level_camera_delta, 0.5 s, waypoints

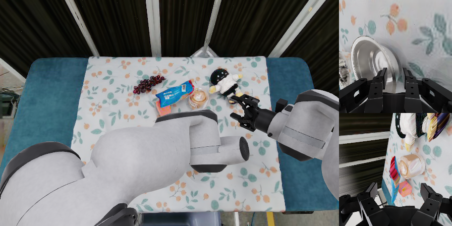R 241 701 292, -65 48 59, 22 86 -46, 76. L 17 835 127, -61 79 5, 78 61 -14, 28. Camera 865, 0 93 36, 100 0 0

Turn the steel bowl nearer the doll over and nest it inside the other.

R500500500500500500501 L518485496506503511501
